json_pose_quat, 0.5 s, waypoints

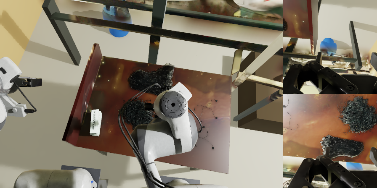R 332 -108 327, 28 0 -96, -5 100 -1, 75. L 363 411 416, 48 -2 -88, -1 100 -3, 88. Camera 62 -39 1163, 36 2 -93, 10 -99 2
{"right": {"position": [0.332, -0.108, 0.327], "rotation": [0.139, -0.024, 0.990, -0.002], "gripper": 0.075}, "left": {"position": [0.363, 0.411, 0.416], "rotation": [0.249, -0.007, 0.968, -0.012], "gripper": 0.088}}

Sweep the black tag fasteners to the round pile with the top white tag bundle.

{"right": {"position": [0.328, 0.052, 0.267], "rotation": [0.032, -0.038, 0.999, -0.003], "gripper": 0.066}, "left": {"position": [0.375, 0.455, 0.426], "rotation": [0.249, -0.002, 0.969, -0.004]}}
